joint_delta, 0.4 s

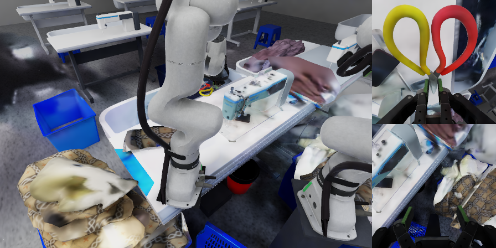R joints -4 -62 -7 -161 -2 126 -5, 348 -335 377, 45 0 -89, 0 -100 0, 86. L joints -9 3 2 -146 5 173 -142, 556 205 154, 42 -4 -91, 68 67 28, 17. Camera -525 168 739, 75 15 -64, 20 -98 0

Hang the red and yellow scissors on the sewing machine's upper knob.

L565312357465826347258483
